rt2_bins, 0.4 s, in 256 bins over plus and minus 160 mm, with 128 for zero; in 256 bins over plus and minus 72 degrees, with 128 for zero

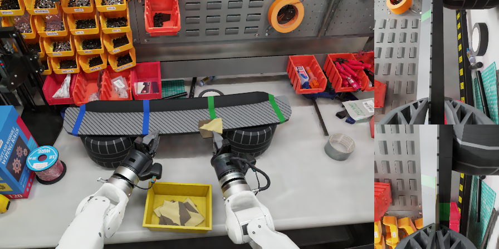R 543 63 153, 100 8 3, 3 0 -100, 0. L 579 231 147, 82 -57 0, 0 0 -100, 13. Camera -2 226 849, 65 -10 -76, -15 -99 0

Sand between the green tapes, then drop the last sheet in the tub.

0 128 110 133 98 125 127 255 128 128 128 128 128 128 242
